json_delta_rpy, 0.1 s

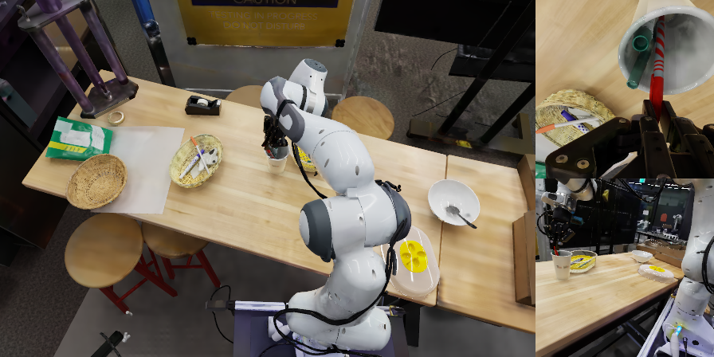R 567 178 169, -17 40 -90, -91 -41 -1, 12. Camera -113 175 1202, 47 0 -88, 0 -100 0

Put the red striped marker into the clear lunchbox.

{"arm": {"position": {"x": -1.3, "y": 3.9, "z": 23.5}, "rotation": {"roll": 0.1, "pitch": 0.3, "yaw": -0.2}, "grip": 0.00}}
